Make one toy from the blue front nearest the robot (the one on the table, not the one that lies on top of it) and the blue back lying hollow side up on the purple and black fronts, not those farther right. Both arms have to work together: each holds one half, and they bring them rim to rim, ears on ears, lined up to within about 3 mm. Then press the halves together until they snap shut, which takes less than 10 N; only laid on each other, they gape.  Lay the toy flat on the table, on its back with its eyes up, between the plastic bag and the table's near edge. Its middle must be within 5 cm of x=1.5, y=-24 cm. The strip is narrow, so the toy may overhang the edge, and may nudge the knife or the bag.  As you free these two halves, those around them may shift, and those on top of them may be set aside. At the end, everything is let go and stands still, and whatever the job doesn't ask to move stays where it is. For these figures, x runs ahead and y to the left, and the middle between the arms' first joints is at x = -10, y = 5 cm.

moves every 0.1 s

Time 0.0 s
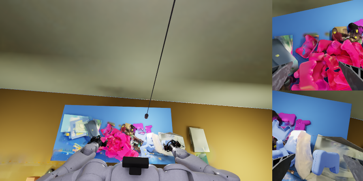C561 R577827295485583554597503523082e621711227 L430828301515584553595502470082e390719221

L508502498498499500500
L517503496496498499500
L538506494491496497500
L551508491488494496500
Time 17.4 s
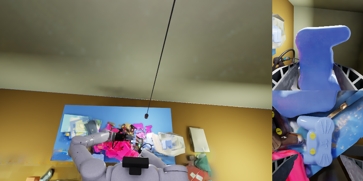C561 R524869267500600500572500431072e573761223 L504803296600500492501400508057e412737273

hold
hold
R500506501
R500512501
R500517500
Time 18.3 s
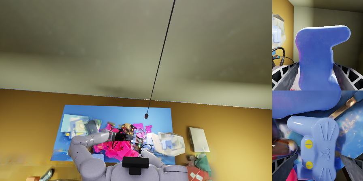C561 R525880267500600500571500430072e568763227 L504803296600500492501400508057e412737273

R499515500
R499508500500500500460
R498503500500500500460
R498500500500499500460
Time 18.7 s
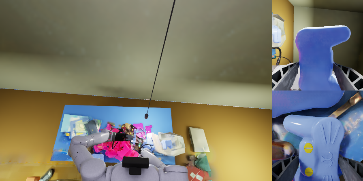C561 R525883267500600499571499430057e565763228 L504803296600500492501400508057e412737273

R499500500501499500460
R499500500501500500460
R499500500500500500460
hold
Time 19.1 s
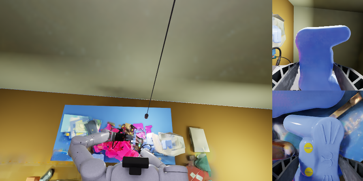C561 R525883267500600500572500430057e566763228 L504803296600500492501400508057e412737273

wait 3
R502500497
R504500493
R507500490
R509500489
R510499490
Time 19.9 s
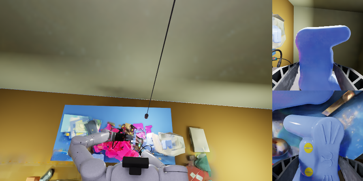C561 R527883264500600500572500430057e567763226 L504803296600500492501400508057e412737273

R509499491
R507492495
R504484498
R503469500
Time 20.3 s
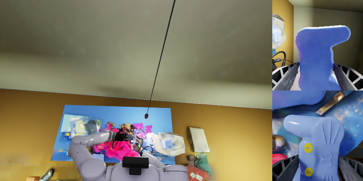C561 R528880262500600500572500431057e571762224 L504803296600500492501400508057e412737273

R504457500501500501490
R503447504504498509490
R503443506507495515490
R505448509510492522490
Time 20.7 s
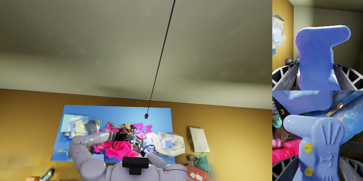C561 R525857265481598506573518434057e587753216 L504803296600500492501400508057e412737273

R504454510512490528490
R510458511513490529490
R509459510513490528490
R508461510512490528490
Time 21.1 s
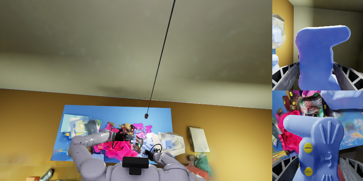C561 R523838270438576518562562452057e604739215 L504803296600500492501400508057e412737273

R507461511512490528490
R508463513512490528490
R506462515513490528490
R502462517513491528490
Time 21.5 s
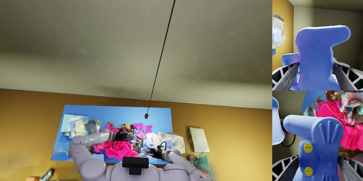C561 R523820274409538517534591474057e608737221 L504803296600500492501400508057e412737273

R497461518512491528490
R486463522510493524490
R479466525509494520490
R480474520506496514490
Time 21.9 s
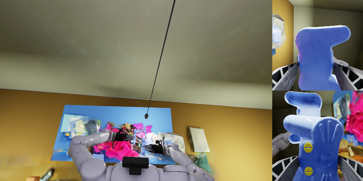C561 R518805281401505510504599489057e603743228 L504803296600500492501400508057e412737273

R486483515504498508490
R493492507502499504490
R497498502
hold
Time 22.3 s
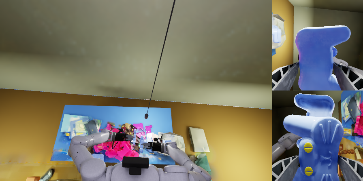C561 R515802284400499509498600491057e601746231 L504803296600500492501400508057e412737273

hold
hold
R499501508
R497501517
R494500527
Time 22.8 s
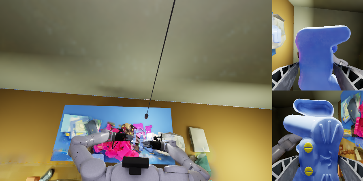C561 R514803288400499509498600491057e599747233 L504803296600500492501400508057e412737273

R492501531
R488501524
R485500516e493504515
R486500507e497501511
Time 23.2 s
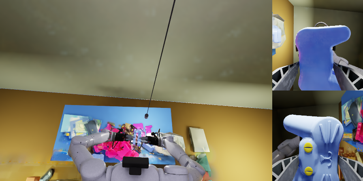C561 R509803296400499509498600491057e596750239 L504803296600500492501400508057e412737273

R489500503
R491500501
R491499501
R491499501
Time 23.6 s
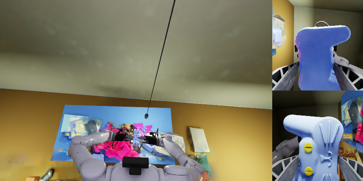C561 R506803297400499509499600491057e595750240 L503804296600501492501400508057e412737273

R490499501
R493499501e500499505
R496499500e502498505 L502499499
R500498499 L503498498
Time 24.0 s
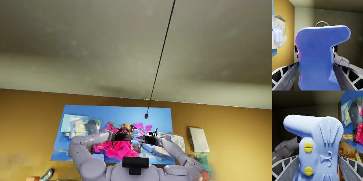C561 R505804297400500509499600491057e595750241 L503804296600501492502400508057e412737273

R502498499 L504498498
R503498499 L504499499
R503499500 L503499499
R502499500
